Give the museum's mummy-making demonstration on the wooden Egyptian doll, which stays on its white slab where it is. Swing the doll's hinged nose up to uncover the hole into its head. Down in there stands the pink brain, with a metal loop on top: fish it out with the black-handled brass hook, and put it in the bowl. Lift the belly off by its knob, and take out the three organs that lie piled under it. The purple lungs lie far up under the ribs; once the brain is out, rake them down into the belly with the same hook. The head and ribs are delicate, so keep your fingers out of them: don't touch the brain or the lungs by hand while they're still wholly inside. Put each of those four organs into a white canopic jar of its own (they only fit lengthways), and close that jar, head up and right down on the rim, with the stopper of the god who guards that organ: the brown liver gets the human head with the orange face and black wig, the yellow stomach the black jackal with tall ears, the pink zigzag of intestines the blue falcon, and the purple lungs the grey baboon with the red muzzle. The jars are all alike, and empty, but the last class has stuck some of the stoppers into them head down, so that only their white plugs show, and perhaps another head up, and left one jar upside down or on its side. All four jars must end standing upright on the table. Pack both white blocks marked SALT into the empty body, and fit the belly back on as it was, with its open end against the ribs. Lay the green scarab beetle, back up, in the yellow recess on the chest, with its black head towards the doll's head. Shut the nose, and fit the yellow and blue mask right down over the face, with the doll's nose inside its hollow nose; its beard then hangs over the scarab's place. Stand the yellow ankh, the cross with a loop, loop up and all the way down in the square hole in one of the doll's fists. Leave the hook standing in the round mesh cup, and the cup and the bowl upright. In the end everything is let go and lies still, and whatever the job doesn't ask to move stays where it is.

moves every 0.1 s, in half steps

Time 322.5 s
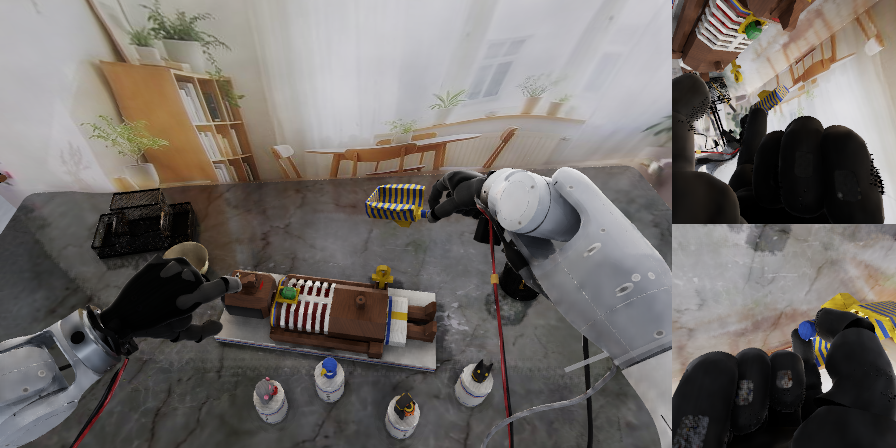C549 R540633375423563506463463415010e587598263 L456626324558580514542455579043e371568236

R458468466474494526493 L519474496525508497500
R456468465474496526493 L521474497525506497500
R456470465474496526493 L519476496525506497500
R453470465474494526493e499490513 L519474496525508497500
R455470466474494526493e498490515 L518474497525508497500
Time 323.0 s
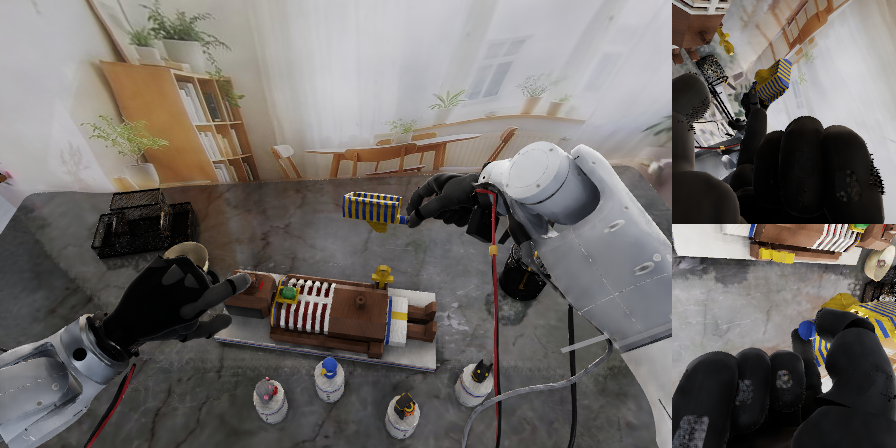C549 R528626364410541488480435427010e586597265 L461619323562573529546437562043e372570237

R459474464473494523493 L517472499525506497495
R457476463473494523493 L519472500527506498495
R454474464472494525493 L520472499527506498500
R454472464472494525493 L517472499525506497500
R456472465474494526493 L517472499525508497500
